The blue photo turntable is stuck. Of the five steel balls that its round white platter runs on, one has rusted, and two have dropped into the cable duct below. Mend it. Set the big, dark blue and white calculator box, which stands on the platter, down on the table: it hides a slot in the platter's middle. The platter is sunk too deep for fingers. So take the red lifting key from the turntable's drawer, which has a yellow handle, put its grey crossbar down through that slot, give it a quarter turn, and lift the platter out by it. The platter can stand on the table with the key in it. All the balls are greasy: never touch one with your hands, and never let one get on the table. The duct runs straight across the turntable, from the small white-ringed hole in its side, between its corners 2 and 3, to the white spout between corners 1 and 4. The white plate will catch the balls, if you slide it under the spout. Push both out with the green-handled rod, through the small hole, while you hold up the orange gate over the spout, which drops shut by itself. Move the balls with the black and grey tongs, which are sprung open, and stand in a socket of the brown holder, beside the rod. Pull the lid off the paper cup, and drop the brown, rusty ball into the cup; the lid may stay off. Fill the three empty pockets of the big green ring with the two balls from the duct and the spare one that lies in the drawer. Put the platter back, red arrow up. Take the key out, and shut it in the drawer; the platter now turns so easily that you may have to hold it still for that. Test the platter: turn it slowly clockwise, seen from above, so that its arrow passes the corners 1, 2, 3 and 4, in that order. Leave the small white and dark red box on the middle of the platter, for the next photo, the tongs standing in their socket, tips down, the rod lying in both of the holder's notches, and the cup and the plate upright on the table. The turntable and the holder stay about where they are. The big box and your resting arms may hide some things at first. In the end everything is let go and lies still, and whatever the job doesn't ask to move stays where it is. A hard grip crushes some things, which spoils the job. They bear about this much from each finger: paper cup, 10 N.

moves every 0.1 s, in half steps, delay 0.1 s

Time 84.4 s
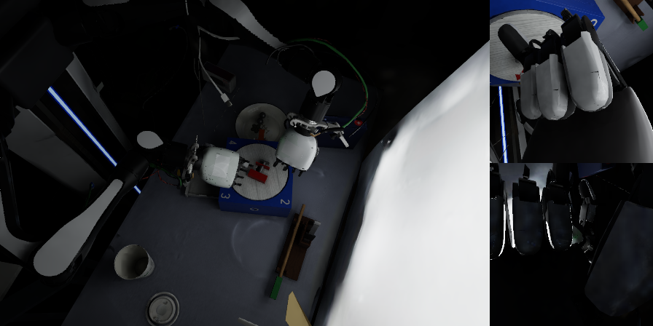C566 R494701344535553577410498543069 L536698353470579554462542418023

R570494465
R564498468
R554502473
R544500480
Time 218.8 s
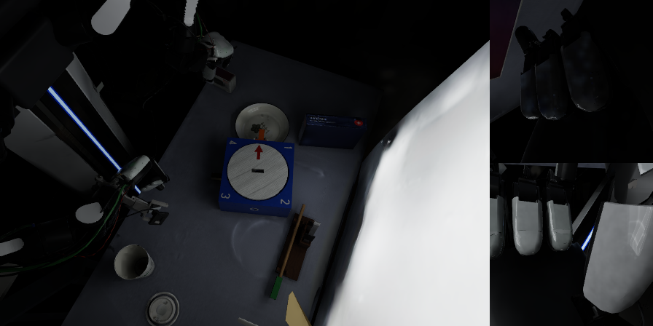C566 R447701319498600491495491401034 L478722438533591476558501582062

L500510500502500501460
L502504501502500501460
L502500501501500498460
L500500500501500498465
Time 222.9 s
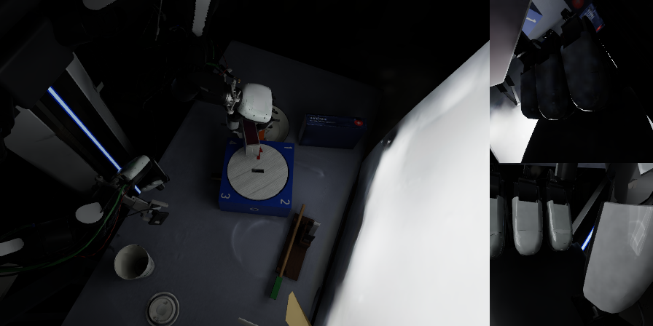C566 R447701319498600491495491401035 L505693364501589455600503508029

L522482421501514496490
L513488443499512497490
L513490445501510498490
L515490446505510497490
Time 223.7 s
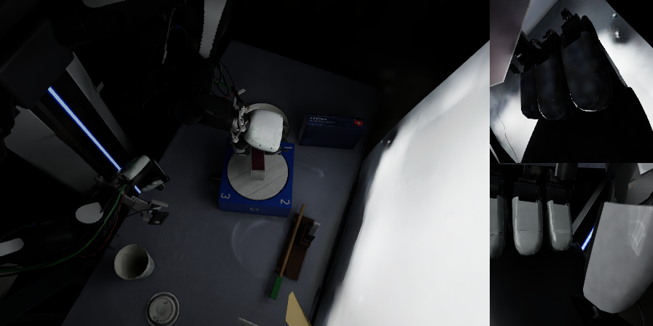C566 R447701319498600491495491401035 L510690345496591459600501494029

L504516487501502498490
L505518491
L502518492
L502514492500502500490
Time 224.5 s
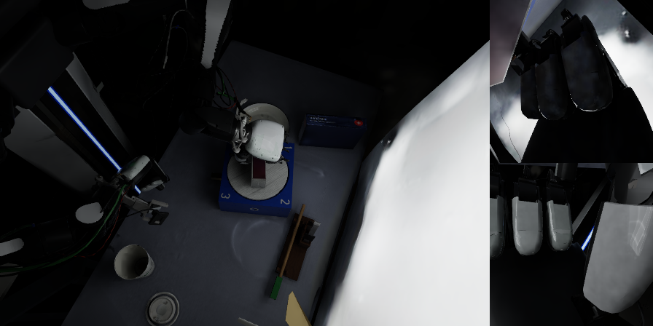C566 R447701319498600491495491401035 L511695342496591460600501493029

hold
hold
hold
hold
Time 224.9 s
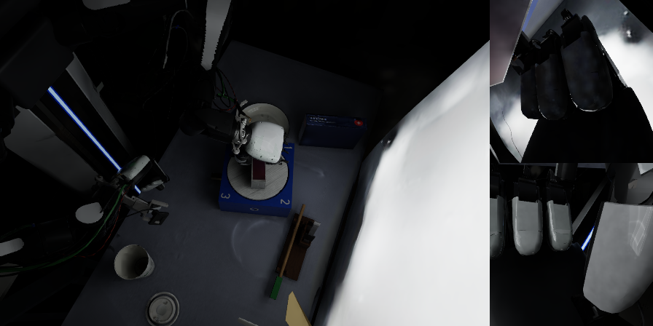C566 R447701319498600491495491401035 L511696341496591460600501492029

hold
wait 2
L502504501
L500512500
L499512502
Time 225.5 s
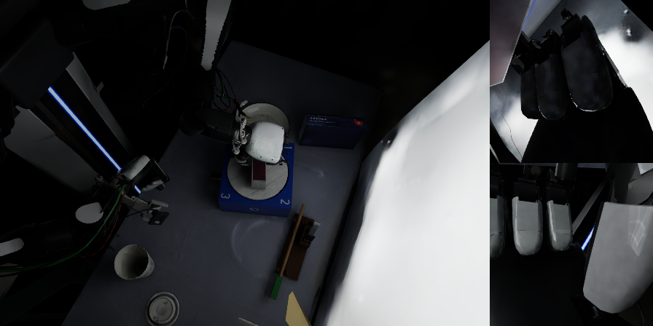C566 R447701319498600491495491401035 L511696341497591459600500492029

L499514504
L499514502
L500510500
L500506500502500501540
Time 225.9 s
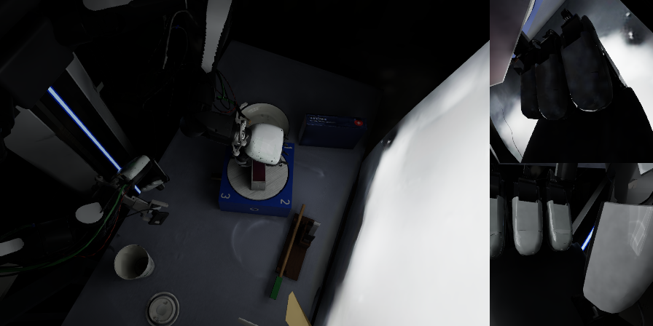C566 R447701319498600491495491401035 L511698341497591459600500492029

L500502500502500501540
L499502502502500501536
L499502502499500502524
L499502502499500502515
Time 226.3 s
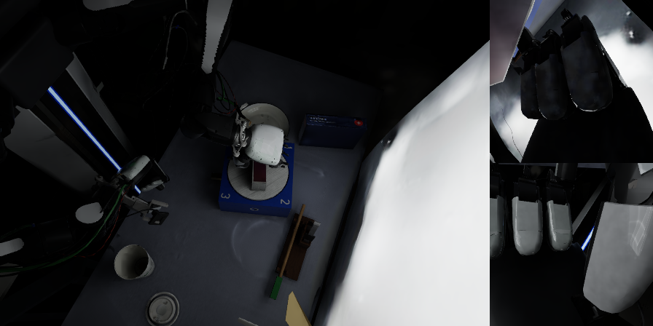C566 R447701319498600491495491401035 L511698341497591459600500492055

L499502502502500501510
L499502502502500501507
L499502502500500500506
L500500500500500500505
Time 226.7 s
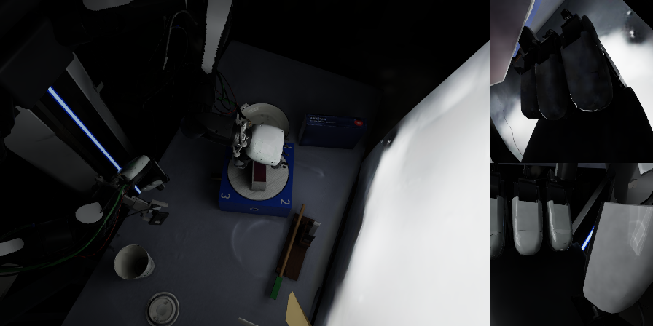C566 R447701319498600491495491401035 L511698341497591459600500492064

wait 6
L497464503
L494430505
L480426517496506499500
L465446537496510499500
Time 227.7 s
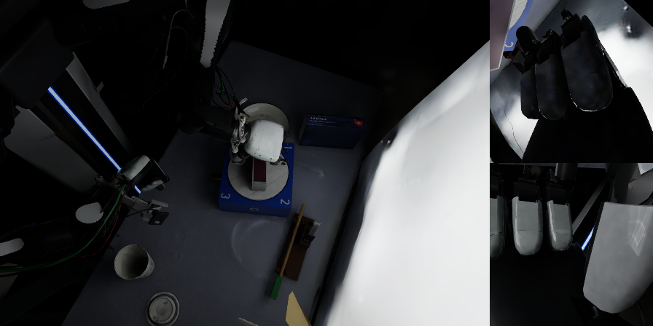C566 R447701319498600491495491401035 L510691341496591460600500490064

L457472545500508500500
L454478548500508500500
L452480546498512499500
L452482546498512499500
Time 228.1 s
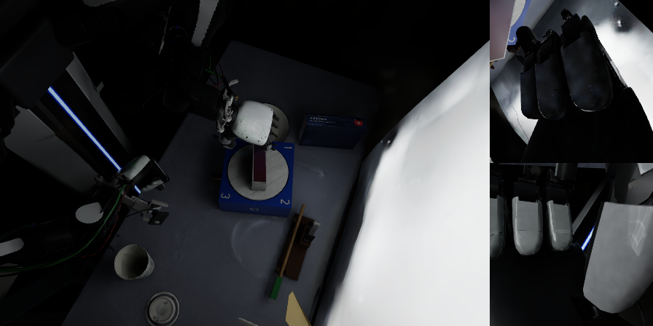C566 R447701319498600491495491401035 L503685349494591460599500485064

L469490532500508500500
L473492525
L476492524500506500500
L474490521500506500500
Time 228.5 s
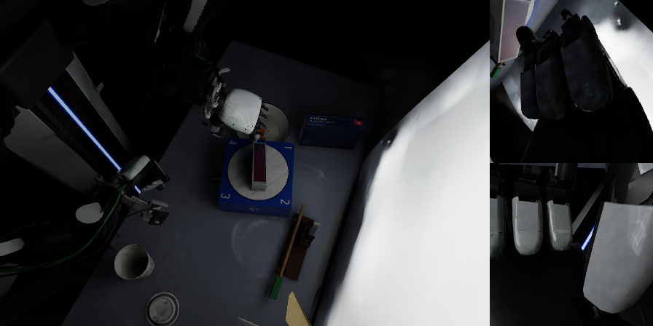C566 R447701319498600491495491401035 L496683355491591460598500479064

L481492519498504499500
L485494516
L487496515500504500500
L488494511
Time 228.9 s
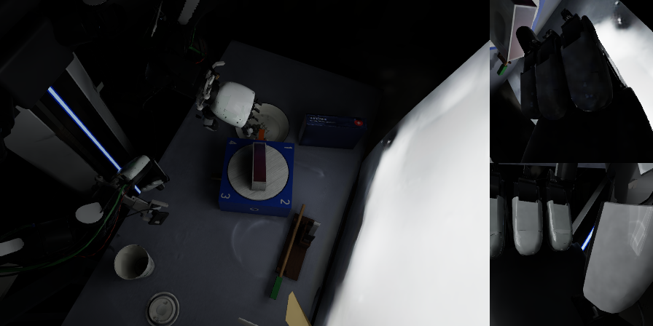C566 R447701319498600491495491401035 L493682359490591460597500477064

L488494511
L488496511500502500500
L491496510
L496498505
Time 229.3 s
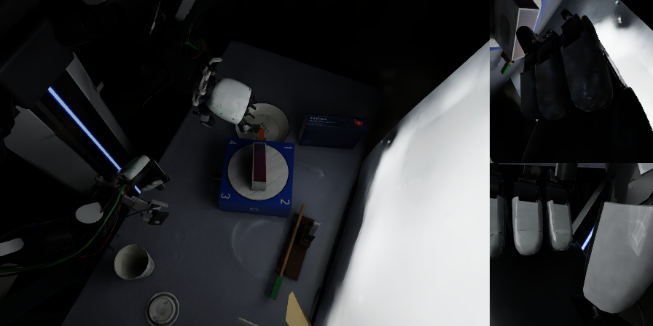C566 R447701319498600491495491401035 L491681361490591461597500475064

hold
hold
hold
hold
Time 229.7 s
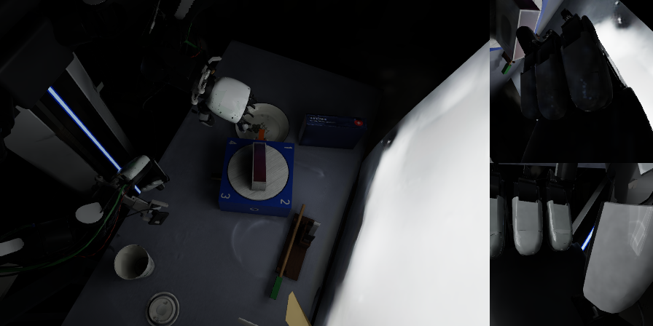C566 R447701319498600491495491401035 L490681361489591461597500475065

hold
hold
hold
hold
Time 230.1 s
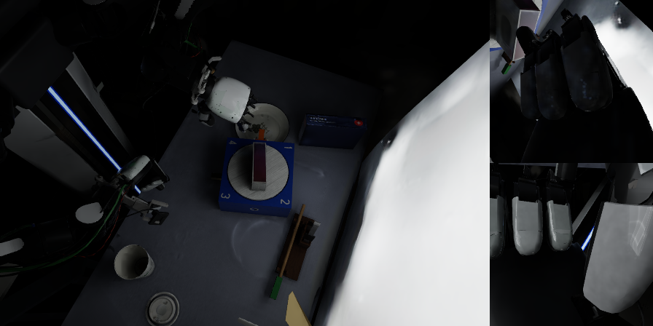C566 R447701319498600491495491401035 L490681361489591461597500475065

hold
hold
hold
hold
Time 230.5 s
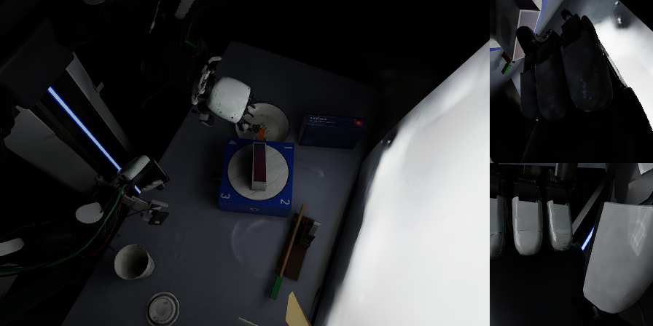C566 R447701319498600491495491401035 L490681361489591461597500475065

hold
hold
hold
hold
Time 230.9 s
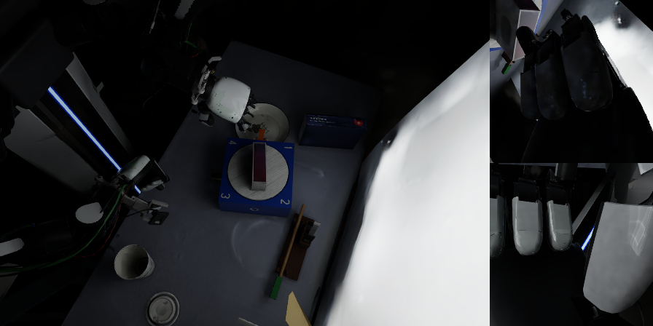C566 R447701319498600491495491401035 L490681361489591461597500475065

done
